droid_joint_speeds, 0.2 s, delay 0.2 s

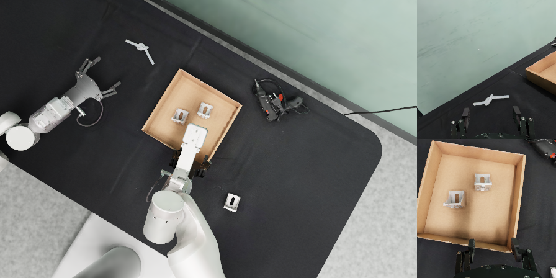R joints 64 31 -77 -95 118 34 -68, 506 -75 85, 49 9 -87, 18 -98 1, 58. L joints -11 36 26 -81 -14 -7 1, 577 232 82, 94 -30 -13, -33 -88 -35, 70. Camera 512 -116 889, 6 4 -100, 51 -86 0

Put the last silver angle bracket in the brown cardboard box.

[0.05, 0.53, -0.21, -0.41, 0.00, -0.15, 0.21, 0.16, 0.00, 0.00, 0.00, 0.00, 0.00, 0.00, 0.00, 0.00]
